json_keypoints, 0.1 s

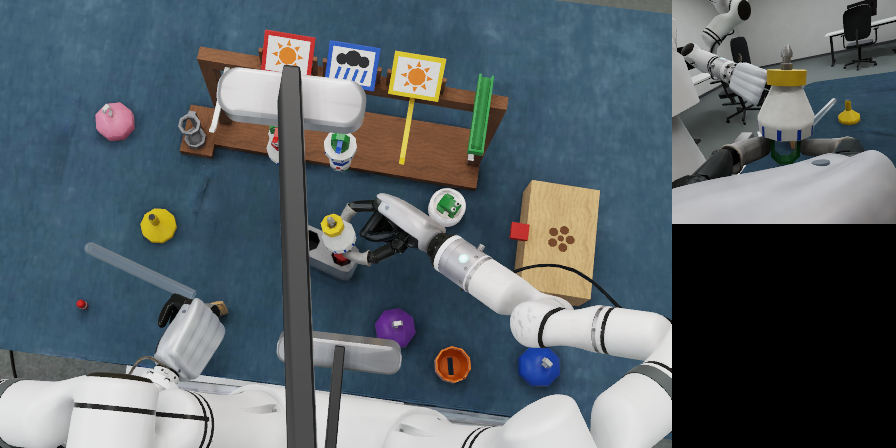R 285 18 171, -39 91 -15, 90 35 -24, 25, tips -1 95 124, -16 117 151, -14 79 81, -30 80 71, -46 83 61. L 156 251 92, 29 30 -91, 78 -62 5, 34, tips 1 89 127, 20 121 148, 18 80 81, 34 81 71, 54 79 71. Camera -4 -1 1354, 26 3 -97, 11 -99 0
{"right": {"points": [332.6, -90.6, 189.2, 264.8, 10.2, 176.5, 305.7, 26.1, 165.5], "thumb": [-1.1, 94.6, 123.8], "index": [-16.1, 117.2, 150.7], "middle": [-13.9, 79.2, 80.9], "ring": [-30.4, 79.8, 70.7], "little": [-45.9, 83.0, 61.2]}, "left": {"points": [121.6, 215.4, 201.3, 177.4, 234.0, 93.2, 134.8, 267.8, 90.8], "thumb": [0.7, 88.6, 126.5], "index": [20.3, 120.7, 147.9], "middle": [17.9, 79.8, 81.5], "ring": [33.5, 80.8, 70.6], "little": [54.4, 79.1, 70.8]}}

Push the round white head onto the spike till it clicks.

{"right": {"points": [332.4, -90.6, 189.1, 276.0, 14.7, 173.4, 294.1, 21.7, 168.5], "thumb": [-1.2, 94.2, 124.5], "index": [-16.2, 116.4, 150.5]}, "left": {"points": [145.0, 213.2, 225.5, 179.4, 225.9, 110.8, 164.3, 239.0, 109.5], "thumb": [0.7, 88.5, 126.7]}}
